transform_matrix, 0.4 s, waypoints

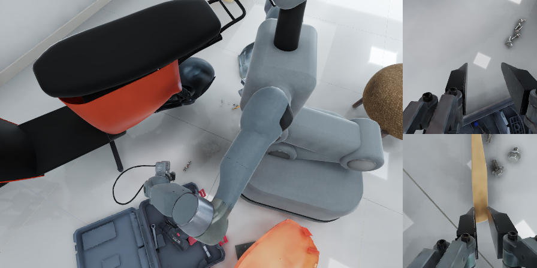R 52 -379 38, 8 8 -99, 68 -73 -1, 14. L 360 275 149, 13 -51 -85, -97 -25 0, 36. Camera 94 626 1244, 13 -49 -86, -96 -27 1
right matrix: 0.727 0.682 0.079 0.052 0.677 -0.731 0.085 -0.379 0.115 -0.008 -0.993 0.038; gripper: 0.014
left matrix: 0.218 -0.967 0.132 0.360 -0.820 -0.255 -0.512 0.275 0.529 0.003 -0.849 0.149; gripper: 0.036

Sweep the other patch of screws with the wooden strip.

right matrix: 0.885 0.454 0.107 0.051 0.450 -0.891 0.057 -0.386 0.121 -0.003 -0.993 0.043; gripper: 0.000
left matrix: 0.218 -0.967 0.131 0.360 -0.820 -0.255 -0.513 0.275 0.529 0.004 -0.848 0.149
